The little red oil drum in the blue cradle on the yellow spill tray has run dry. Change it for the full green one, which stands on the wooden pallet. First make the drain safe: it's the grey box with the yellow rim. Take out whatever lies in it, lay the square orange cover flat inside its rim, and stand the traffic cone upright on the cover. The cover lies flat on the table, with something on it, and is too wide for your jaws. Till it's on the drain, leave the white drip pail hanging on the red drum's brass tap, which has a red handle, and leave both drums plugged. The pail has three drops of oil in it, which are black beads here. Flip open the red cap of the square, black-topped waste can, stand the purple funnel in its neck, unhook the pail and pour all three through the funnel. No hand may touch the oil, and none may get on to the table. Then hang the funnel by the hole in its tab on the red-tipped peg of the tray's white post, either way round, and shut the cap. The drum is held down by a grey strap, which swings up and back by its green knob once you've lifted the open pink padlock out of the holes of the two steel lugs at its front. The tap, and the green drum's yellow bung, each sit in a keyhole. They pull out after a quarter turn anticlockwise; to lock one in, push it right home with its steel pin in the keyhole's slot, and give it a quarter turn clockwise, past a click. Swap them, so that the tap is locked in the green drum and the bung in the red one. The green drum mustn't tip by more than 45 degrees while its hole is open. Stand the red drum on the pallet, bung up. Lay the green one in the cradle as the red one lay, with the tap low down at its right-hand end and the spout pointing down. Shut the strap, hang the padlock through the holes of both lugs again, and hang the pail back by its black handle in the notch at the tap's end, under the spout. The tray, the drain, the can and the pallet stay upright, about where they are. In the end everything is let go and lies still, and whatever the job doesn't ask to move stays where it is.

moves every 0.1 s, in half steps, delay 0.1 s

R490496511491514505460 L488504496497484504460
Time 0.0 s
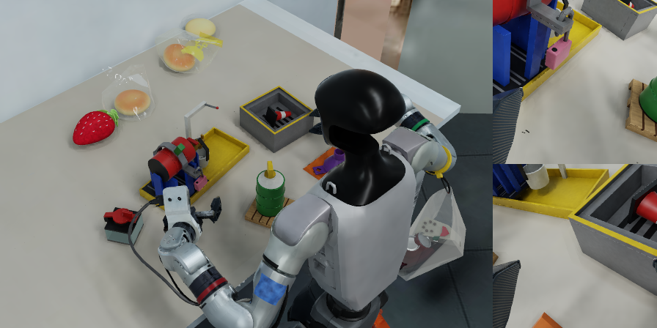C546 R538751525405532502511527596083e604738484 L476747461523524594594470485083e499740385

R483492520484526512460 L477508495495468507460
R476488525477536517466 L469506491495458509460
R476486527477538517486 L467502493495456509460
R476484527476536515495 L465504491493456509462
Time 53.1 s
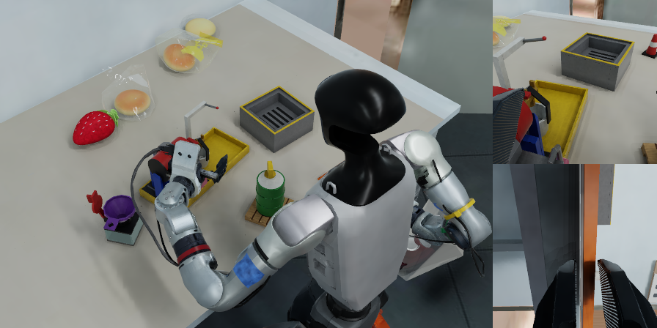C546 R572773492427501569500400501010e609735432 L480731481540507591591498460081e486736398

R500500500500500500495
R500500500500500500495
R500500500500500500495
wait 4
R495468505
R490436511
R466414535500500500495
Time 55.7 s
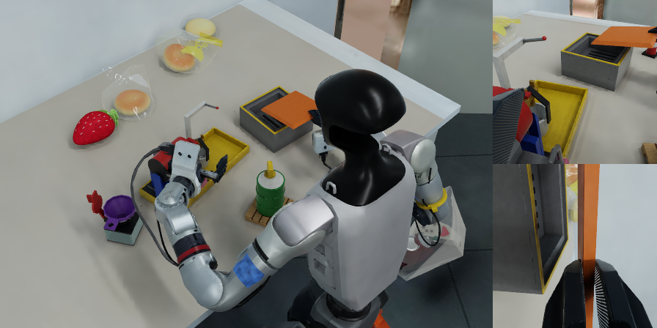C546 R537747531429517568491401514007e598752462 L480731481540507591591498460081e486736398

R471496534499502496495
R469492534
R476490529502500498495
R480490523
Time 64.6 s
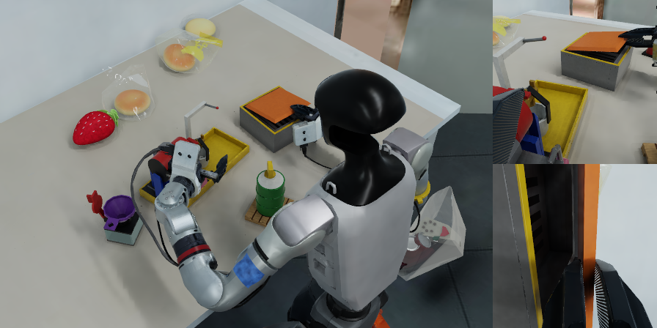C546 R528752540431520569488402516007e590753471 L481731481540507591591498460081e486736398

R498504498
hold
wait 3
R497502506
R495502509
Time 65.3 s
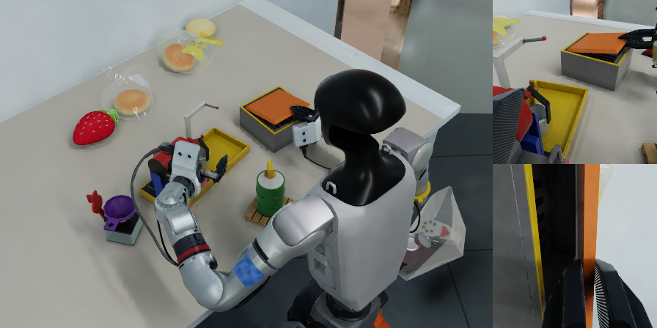C546 R528753539431521569487402517007e590753471 L481731481540507591591498460081e486736398

R495500507
R495500503
hold
hold
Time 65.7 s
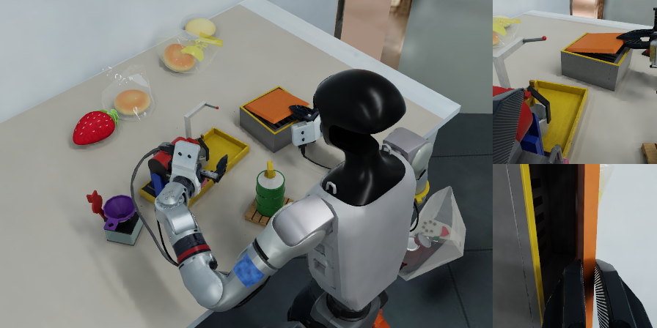C546 R527753540431521569487402517007e589753472 L481731481540507591591498460081e486736398

R498494502491500493527
R497488504484500486526
R497488504475500478519
R499490506469500475500
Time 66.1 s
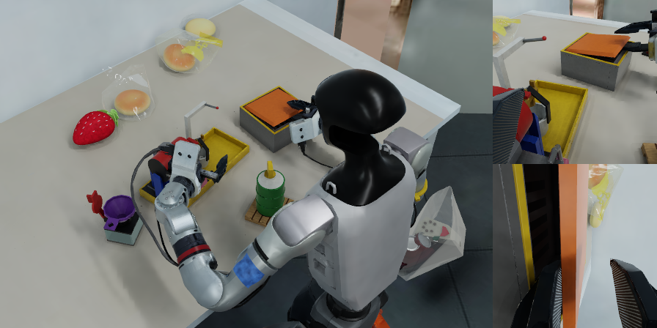C546 R527752541432529567481404522030e588752474 L481731481540507591591498460081e486736398

R501502504466500473500
R504510503464500472500
R504516501464502472500
R504520501462502470500
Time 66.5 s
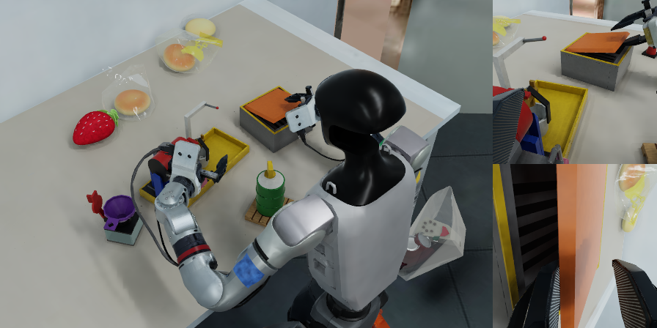C546 R526752541438552559466414539032e584749482 L481731481540507591591498460081e486736398

R509514493471502478500
R516510486480500485500
R519504481489502492500
R517494482e524494502
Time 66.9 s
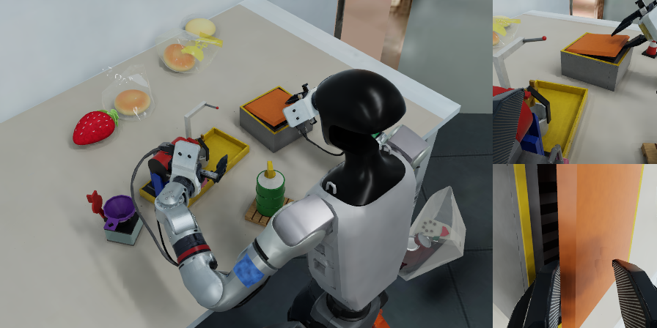C546 R528754540446568550456427552032e582747487 L481731481540507591591498460081e486736398

R518488485e528494502
R515488482
R516474474509498509500
R524464471516500514500
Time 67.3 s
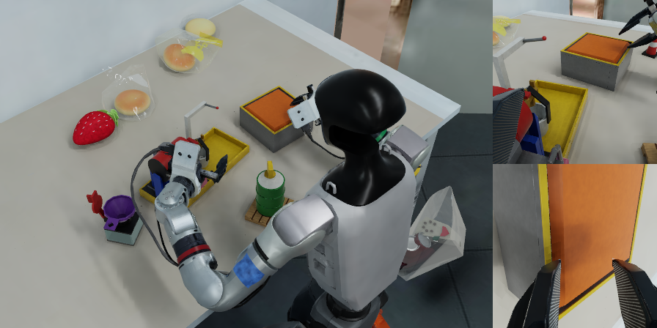C546 R530753536446568550456427552032e586746486 L481731481540507591591498460081e486736398

R528448472523500522500
R526444474525502524500e545504466
R516462484518502517500e533500481
R507478495509502507500
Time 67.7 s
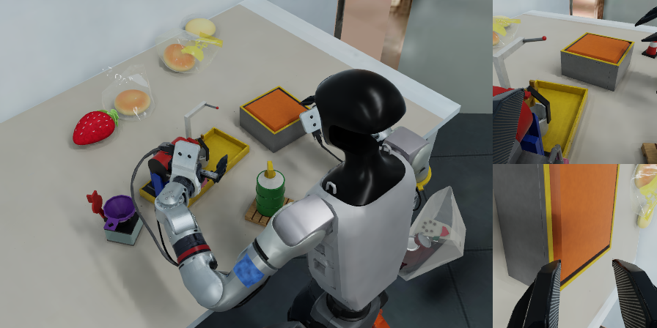C546 R535746531440556557464417543032e592748481 L481731481540507591591498460081e486736398

R502490500
hold
hold
R504502503
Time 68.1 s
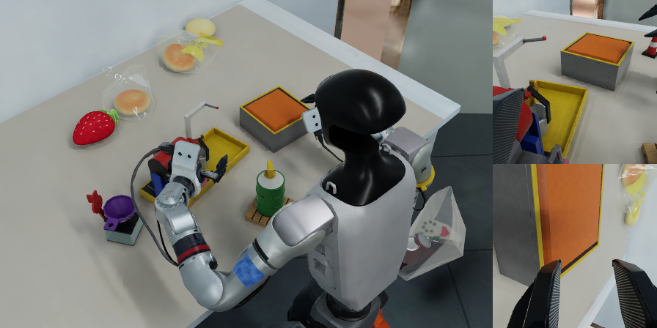C546 R535744531438553559466415540032e594748480 L481731481540507591591498460081e486736398

R504502503
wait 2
R520508503488508510515
R538514502479514519515
R548518501474518526508
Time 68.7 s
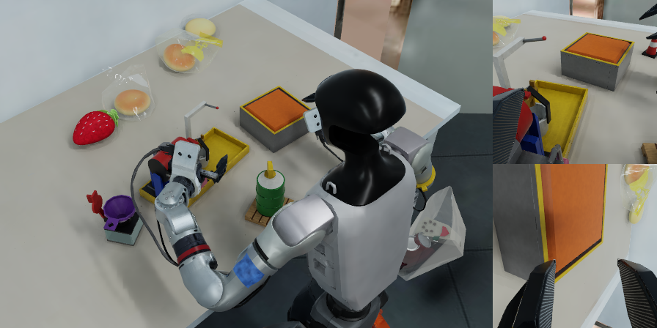C546 R537745531439554558469416545042e594748479 L481731481540507591591498460081e486736398

R548512503474520528500
R548512503473520530500
R550512503473520530500
R550514503473520530500
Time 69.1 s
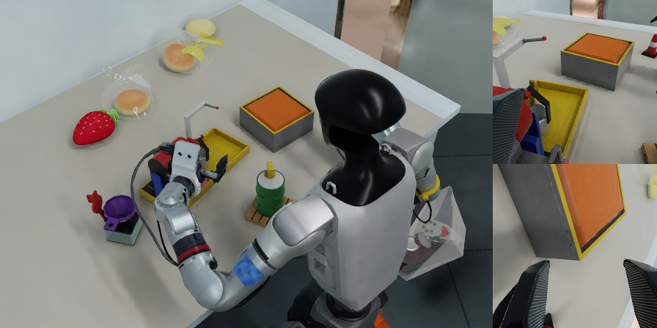C546 R546749531438554557489422561046e597750472 L481731481540507591591498460081e486736398

R548516503474520528500
R548518505472522528500
R547518507472522528500
R545518509472520528500
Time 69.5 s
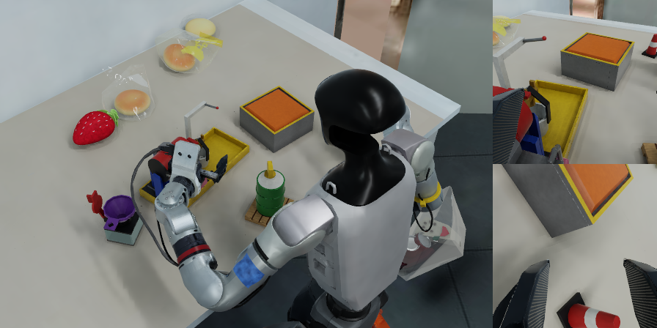C546 R554751532436552557510433573046e598751467 L481731481540507591591498460081e486736398

R543522510470520528500
R541522512470520528500
R538522514469520530500
R536522515469520530500
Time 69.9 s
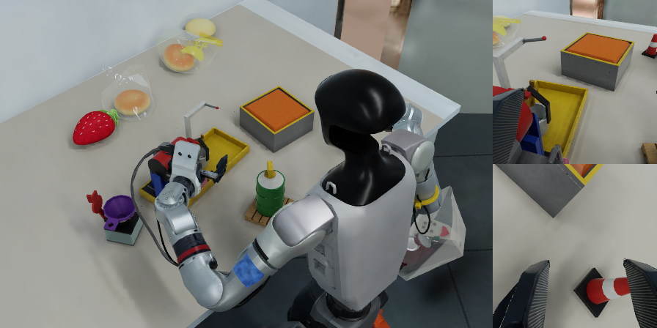C546 R562754534435551556530449581046e597751466 L481731481540507591591498460081e486736398

R534522517469520530500e507496507
R534522519470520528500e508494511
R531522521472520528500
R520514515481514519500
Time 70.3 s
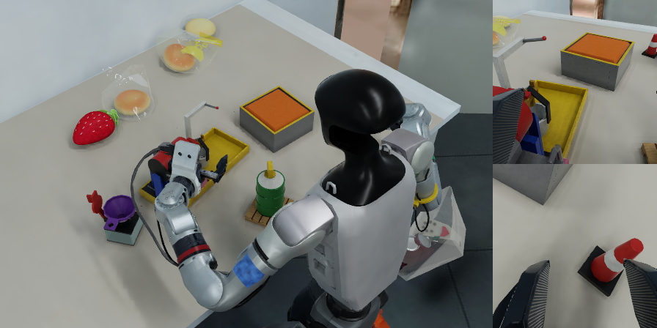C546 R568758538433549555549473583046e597751468 L481731481540507591591498460081e486736398

R518512513484512516500
R518510513484512516500
R518512513482512515500
R513508508488508510500
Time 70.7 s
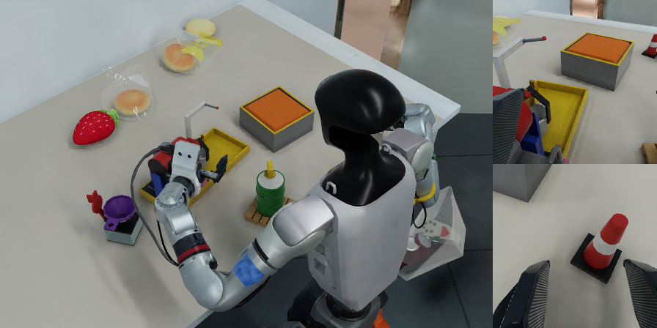C546 R571760540432548556556485581046e597751470 L481731481540507591591498460081e486736398

R511506506491506509500
R509506505491506509500e514492504
R511506508488506510500e513492506
R509508507488506510500
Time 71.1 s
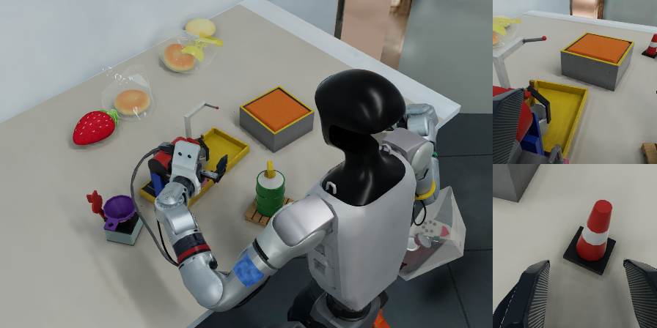C546 R573761542432548556561493579046e597750472 L481731481540507591591498460081e486736398

R507510507488506512500
R507506505493504507500
R506502503
hold
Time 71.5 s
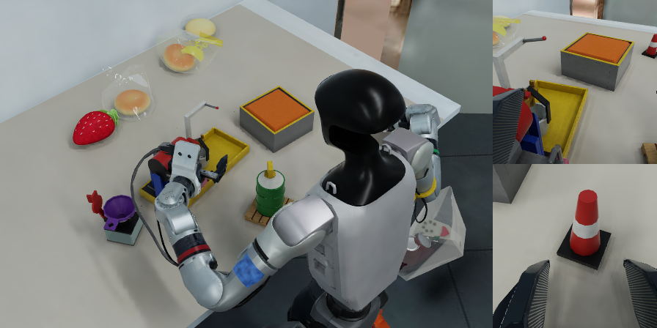C546 R575763543432547556564502577046e598749473 L481731481540507591591498460081e486736398

hold
hold
hold
hold
hold
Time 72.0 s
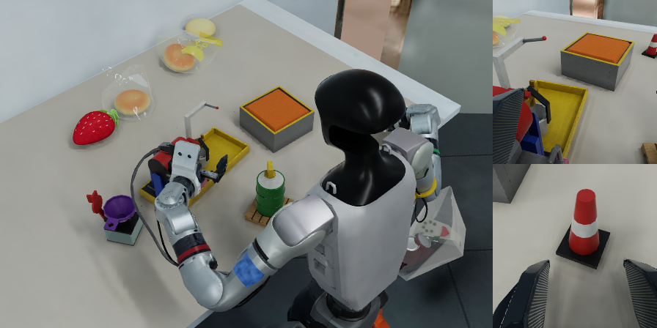C546 R575763543432547556564502577046e598749473 L481731481540507591591498460081e486736398

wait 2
R486504514
R474506524
R470512528
R476514523
R479514517
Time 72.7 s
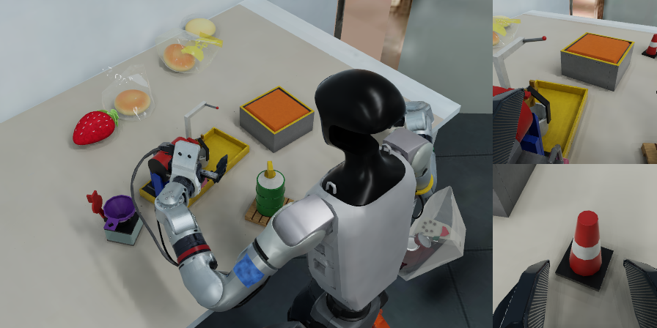C546 R571763547431546555563503577046e596749476 L481731481540507591591498460081e486736398

R484514514
R486512512
R486512512
R484510512
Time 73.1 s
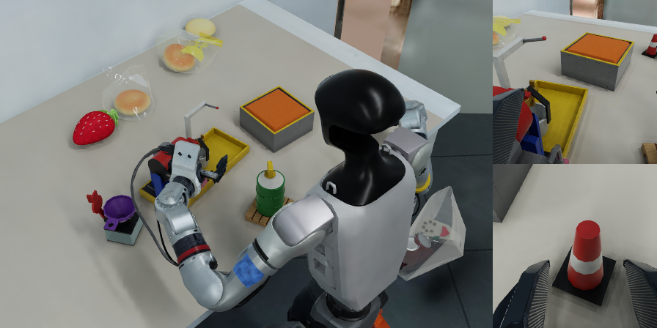C546 R568765549431547555564503577046e594749478 L481731481540507591591498460081e486736398

R484510510
R489508508
R491506505
R493504503
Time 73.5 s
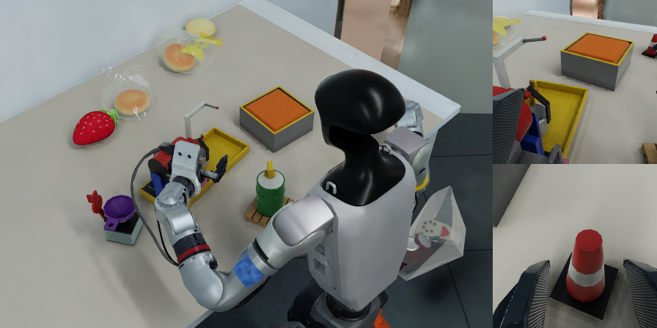C546 R567766550431547555564502577046e593749479 L481731481540507591591498460081e486736398

R496500501
R496500501
R496500501
R496500501
R496500501
hold
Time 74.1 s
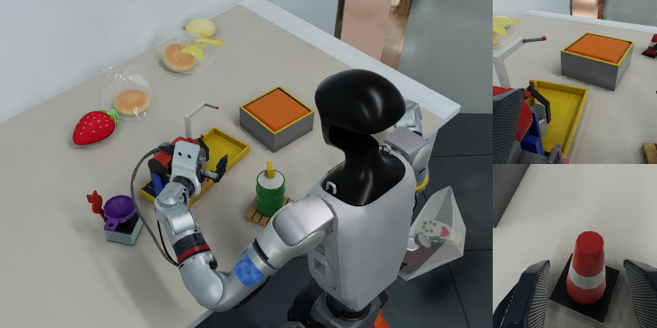C546 R566766551431547555563502577046e593749479 L481731481540507591591498460081e486736398

hold
R500502500500500500466
R500502500500500500466
R500500500500500500480
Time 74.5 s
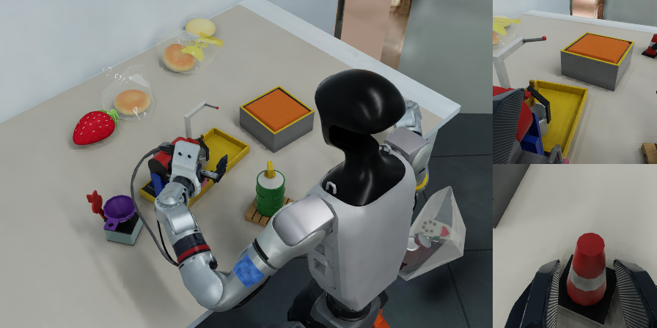C546 R566766551431547555563502577027e593749479 L481731481540507591591498460081e486736398

R498500500500500500492
R498500500500500500492
R500500500500500500492
R500500498
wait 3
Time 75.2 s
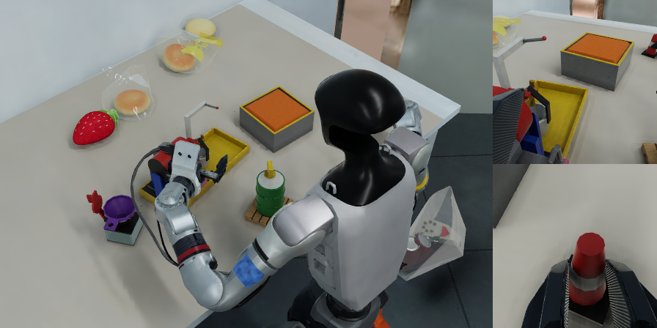C546 R566766551431547555563502577021e592749479 L481731481540507591591498460081e486736398

hold
R492462499503500505490
R482422497507500507490
R454404495518498517490
R434406494529496524490
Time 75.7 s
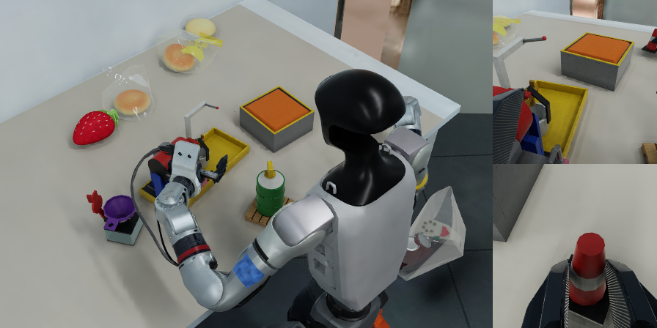C546 R564760550430544556563501577021e591749480 L481731481540507591591498460081e486736398

R417420490532494529490
R411422489534494529490
R409438489524492518490
R411456489511492506490
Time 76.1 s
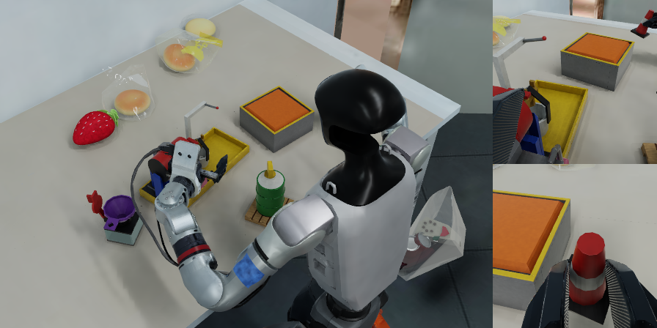C546 R550746549424523560562498579021e584751479 L481731481540507591591498460081e486736398

R413474489503492496490
R441488489499496496490
R439502489488494486490
R431510488479494479490
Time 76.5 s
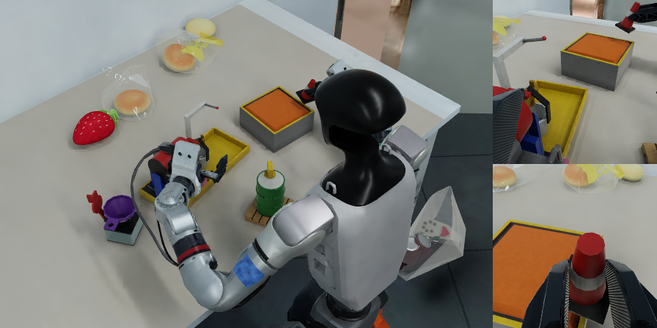C546 R537742548422522558559497581021e578751481 L481731481540507591591498460081e486736398

R435512488481494481490
R445516490481496479490
R451518493481496479490
R453516493481496479490
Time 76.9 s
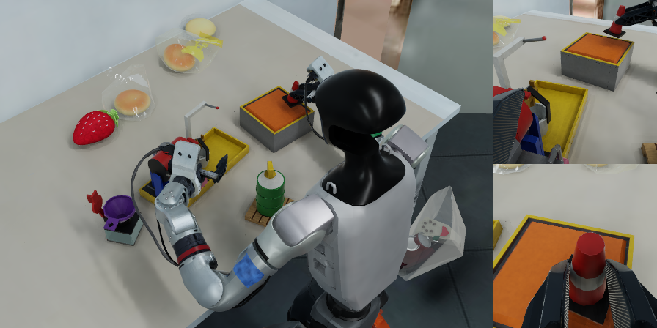C546 R526743546423538551556500583021e573747487 L481731481540507591591498460081e486736398

R467516493486498484490
R477516495490498488490
R482514497495498493490
R486514500
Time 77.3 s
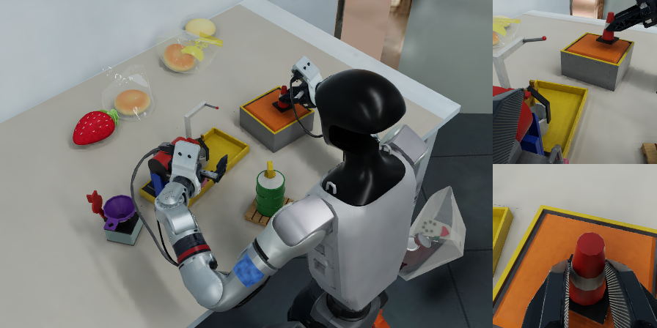C546 R522747544426548547555503584021e570745490 L481731481540507591591498460081e486736398

R490512503
R490512501
R494514501
R496512501
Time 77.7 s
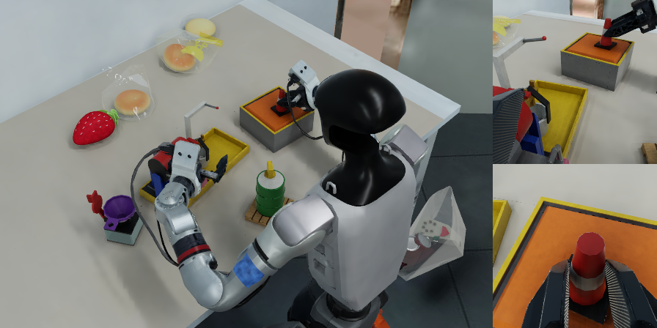C546 R521749544426549547554502584021e570745489 L481731481540507591591498460081e486736398

R496512501498500500490
R498512500
R498512500
R498512498
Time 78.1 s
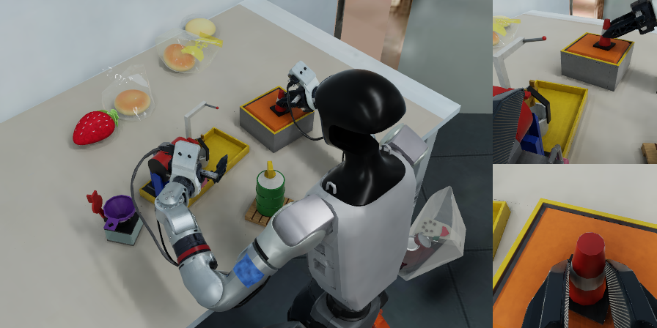C546 R520750545426547547554501584021e570746488 L481731481540507591591498460081e486736398

R498512498
R498512498
R498512498
R498512498
R498510498
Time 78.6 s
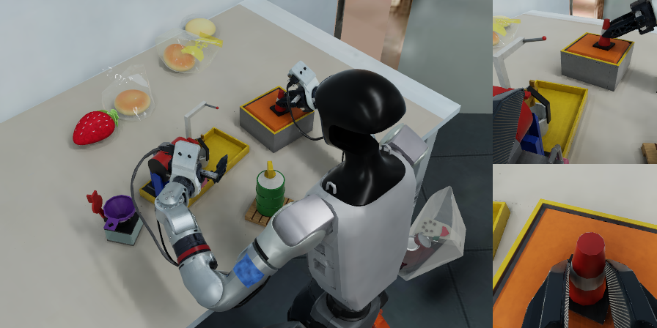C546 R520750545426547547554501584021e570746488 L481731481540507591591498460081e486736398

R498510498496500499530 L506504511492486499471
R501510496496500497530 L511510524484472498471
R498504498500500500521 L520514529479466495483
R496492499 L520516531477464495500
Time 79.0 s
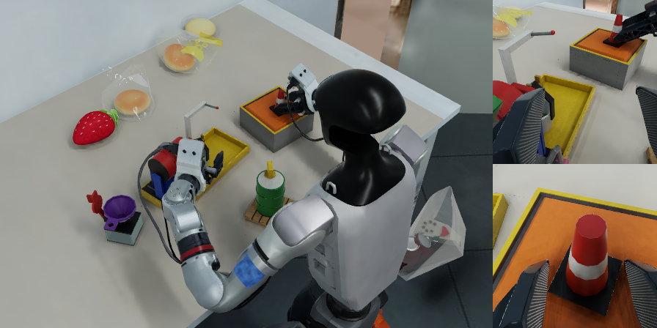C546 R521752545427550546555503583048e570746488 L481732483531512594595496470055e486736398

R496492501 L522518530475464494500
R498492502 L524520530475466494500
R516474488 L522522528474466496500
R536456477 L521524525474466496500
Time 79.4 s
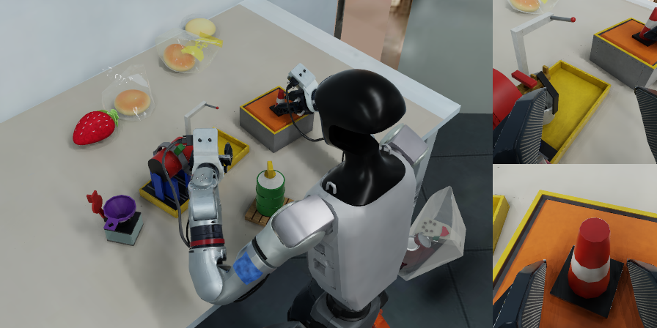C546 R521751544426549547555502584050e570746488 L484733489509524597599490493054e486738404

R533462479 L518522515480478497500
R530462474500494502500 L516522514478478497500
R531456468499488506500 L513522520476472497500
R522456471502478512500 L520524527475468494500
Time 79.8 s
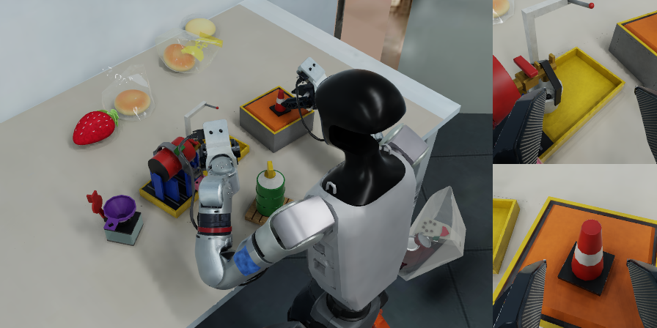C546 R526743541425548546553501585050e574745490 L486735493492535593599489512054e488741414

R502466472501470518500 L513534524472466496500
R493472481503466521500 L509540524472466496500
R492476485503466521500 L504540525472466496500
R490476486503466521500 L497544524472464496500
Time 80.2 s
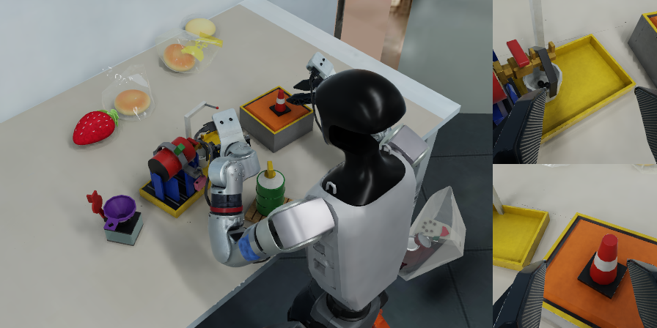C546 R526737536414539533537503593050e578744491 L488739498475548584593489534054e493742428

R490478486505464521500 L490546525472464498500
R490478486505466521500 L483550522474466498500
R492478489505470519500 L479546519478468501500
R495480491504478515500e517490509 L482538515484476502500
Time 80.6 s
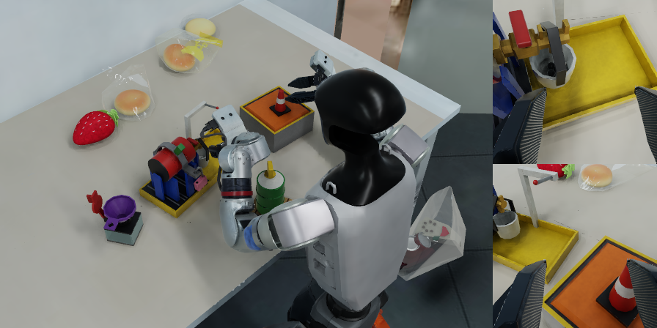C546 R524733533405527515516504599050e579744491 L485747502460561569583492555054e497741436

R497484493502482512500e521490509 L486528514488482502500
R497488493501484510500 L490520513490486503500
R495494493499486508500 L492516511492490501500
R499494496499490506500 L496512512494492501500
